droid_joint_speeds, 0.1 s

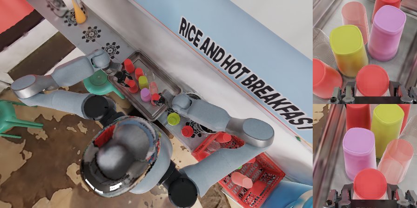R joints -153 -78 88 112 84 -26 3, 265 167 107, -6 57 -82, 100 10 -1, 52. L joints 149 -34 -90 -124 -19 20 60, 219 357 108, 20 -42 -89, -90 -43 0, 51. Camera 67 -34 1142, 16 16 -98, 69 -73 -1

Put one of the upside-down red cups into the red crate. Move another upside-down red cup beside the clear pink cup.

[0.55, 0.04, 0.14, 0.22, 0.49, -0.03, -0.09, 0.52, 0.01, -0.12, -0.63, -0.18, -0.13, 0.24, 0.49, 0.52]
